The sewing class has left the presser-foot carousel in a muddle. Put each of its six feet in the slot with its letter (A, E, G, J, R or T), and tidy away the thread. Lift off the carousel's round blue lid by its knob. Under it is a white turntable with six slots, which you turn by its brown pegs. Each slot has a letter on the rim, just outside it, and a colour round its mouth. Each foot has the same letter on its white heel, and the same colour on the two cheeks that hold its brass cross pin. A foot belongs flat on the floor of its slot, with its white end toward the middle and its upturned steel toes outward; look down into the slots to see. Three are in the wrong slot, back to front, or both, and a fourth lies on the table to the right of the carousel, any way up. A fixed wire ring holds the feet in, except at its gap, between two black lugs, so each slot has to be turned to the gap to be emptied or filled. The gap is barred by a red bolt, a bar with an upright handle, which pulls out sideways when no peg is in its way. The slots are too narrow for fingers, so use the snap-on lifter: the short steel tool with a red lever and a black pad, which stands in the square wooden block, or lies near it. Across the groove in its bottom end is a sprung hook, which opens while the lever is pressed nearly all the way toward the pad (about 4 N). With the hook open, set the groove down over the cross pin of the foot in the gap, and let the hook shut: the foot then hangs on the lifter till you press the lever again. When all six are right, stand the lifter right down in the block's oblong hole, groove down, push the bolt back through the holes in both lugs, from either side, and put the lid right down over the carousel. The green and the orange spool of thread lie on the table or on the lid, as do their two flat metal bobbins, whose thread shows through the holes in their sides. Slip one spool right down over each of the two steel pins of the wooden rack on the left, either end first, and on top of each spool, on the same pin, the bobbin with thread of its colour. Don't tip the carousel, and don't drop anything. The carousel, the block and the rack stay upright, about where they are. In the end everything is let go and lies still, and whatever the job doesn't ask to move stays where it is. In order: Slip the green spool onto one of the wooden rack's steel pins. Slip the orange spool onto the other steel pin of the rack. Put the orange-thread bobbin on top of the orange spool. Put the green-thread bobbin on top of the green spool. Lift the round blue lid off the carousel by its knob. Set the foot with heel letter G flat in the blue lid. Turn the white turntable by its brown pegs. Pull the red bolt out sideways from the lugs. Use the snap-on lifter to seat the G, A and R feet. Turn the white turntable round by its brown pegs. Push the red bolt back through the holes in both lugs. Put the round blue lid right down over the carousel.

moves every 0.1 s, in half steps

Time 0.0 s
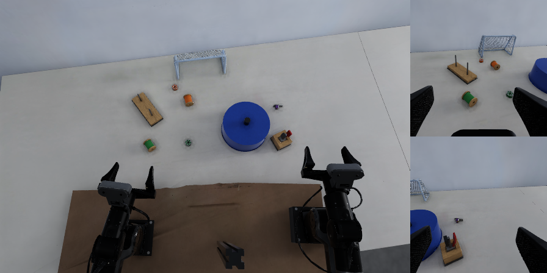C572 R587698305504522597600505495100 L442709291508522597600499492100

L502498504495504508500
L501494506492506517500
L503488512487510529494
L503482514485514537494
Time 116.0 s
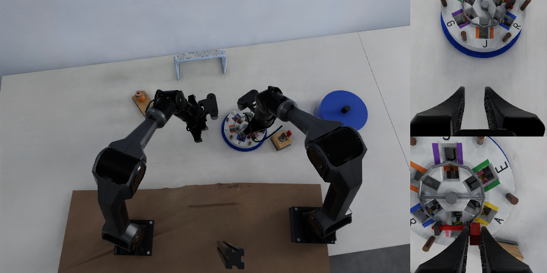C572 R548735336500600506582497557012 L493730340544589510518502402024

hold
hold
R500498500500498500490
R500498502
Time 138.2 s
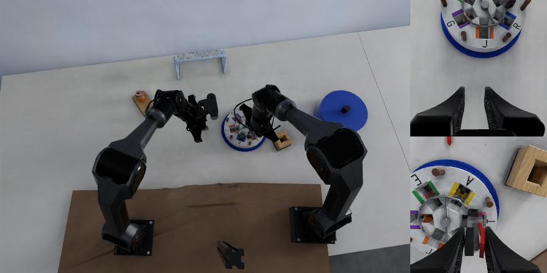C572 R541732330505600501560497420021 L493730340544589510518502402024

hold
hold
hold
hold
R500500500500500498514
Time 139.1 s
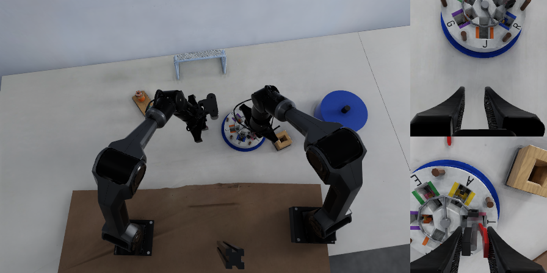C572 R541732330506600501560497420026 L493730340544589510518502402024

hold
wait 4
R498490500 L529500509500498502500
R498482500 L551502515
R500476500 L563504516
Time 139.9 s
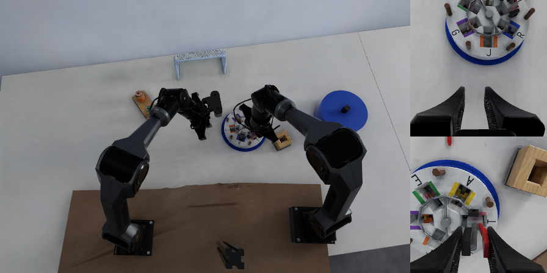C572 R541732330506600501560497420026 L498729342545589512519504402024

R500476500 L551508509
R498466500 L528508502
R498458502 L510508499
R498456502 L502506496
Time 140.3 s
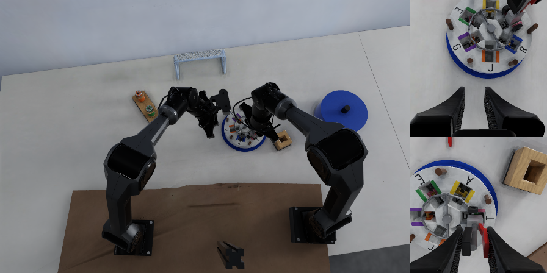C572 R541729330507600500560496420026 L503729344545589512520504402024

R498458500 L500506496
R498464500 L500506496
R500466500 L500506496
R500466500 L500504498
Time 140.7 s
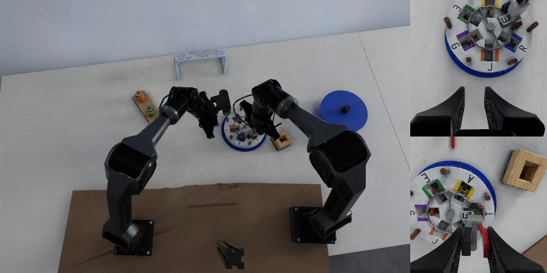C572 R541725330507600500560496420026 L503730343544589512519503402024

R498468498502504500500
R496470498504508500500
R498476498504508500500
R498480500
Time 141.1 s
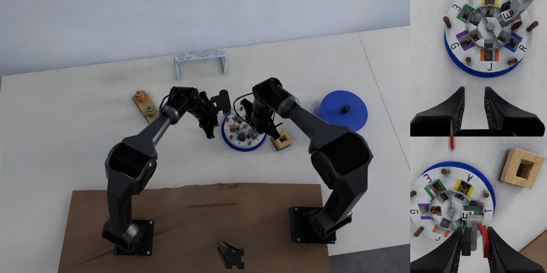C572 R541723330507600500557496418026 L503730343544589511519503402024

R500484500
R500484500
R500484500
R500484500
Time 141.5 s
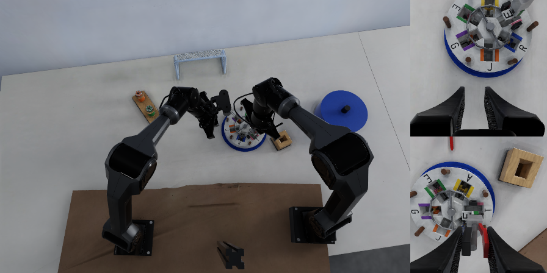C572 R541722329507600500557496418026 L503730343544589511519503402024

R500488500
R500492502
hold
hold
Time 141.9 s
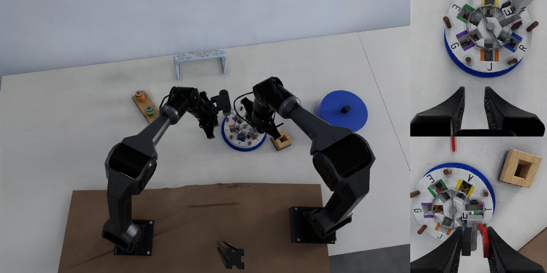C572 R541721330507600501557497418026 L503730343544589511519503402024

hold
hold
R521482508
R543462516
R543462516
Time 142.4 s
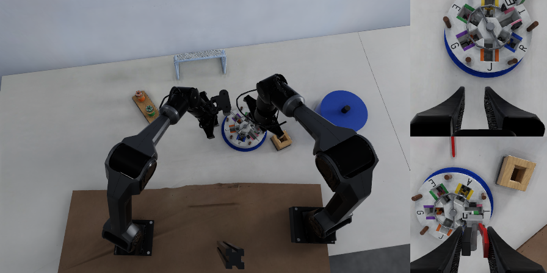C572 R544718331507600501556497418026 L503730343544589511519503402024

R556478521 L525498512
R568494524 L548498526
R580500529 L563498536
R576502529 L550524524
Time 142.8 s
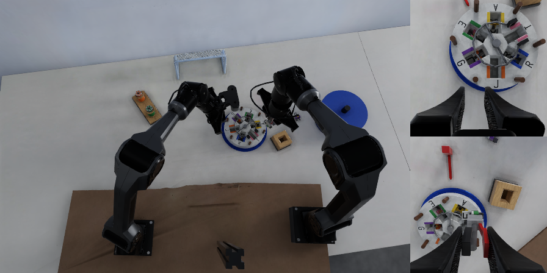C572 R555715335507600502556497417026 L510730348544589511519503402024

R568502524 L535552511
R549504518 L516546499
R535504513 L506526499502496500500
R518506506 L502508474502478498500
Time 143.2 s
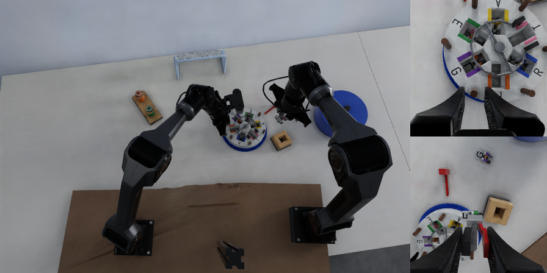C572 R563714338507600503557498418026 L513737347542590510520502402024

R508508503 L500500452502462496500
R502510500 L505494444504452496500
R500510500 L509490445504450496500
R500510500 L519488449503450494500
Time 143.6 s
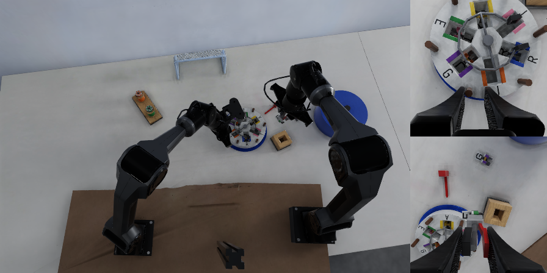C572 R564715339507600502557498418026 L512738336538590521543502410024

R500510500 L524488452503450494500
R500508500 L530488456505450494500
L534488459505450494500
L541488465505450494500
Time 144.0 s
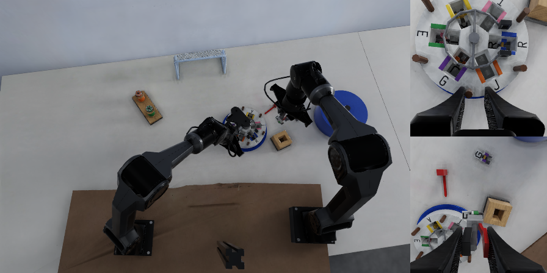C572 R564716338506600501557497418026 L517738327530590531567503426024

L545486470505448494500
L548488476503448494500
L552488480503448494500
L553492489503448494500
